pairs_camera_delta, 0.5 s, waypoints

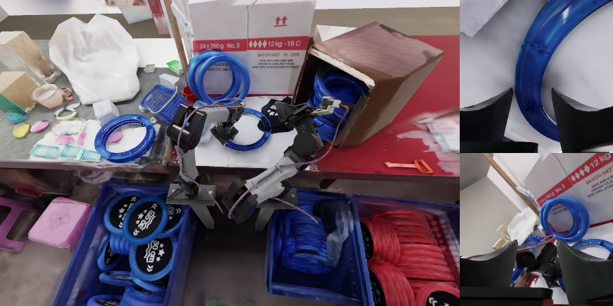R 190 -172 683, -31 -92 25, 66 -2 75, 60. L -16 -65 1028, -17 27 95, 73 -61 31, 59. Camera 866, -4 -52 -85

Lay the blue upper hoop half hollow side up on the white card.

R: position x=+0 y=+0 z=+0 rotation rx=+0.0 ry=+0.0 rz=+0.1 grip=+1 | L: position x=-2 y=-12 z=-21 rotation rx=-0.2 ry=-0.1 rz=+0.1 grip=+1
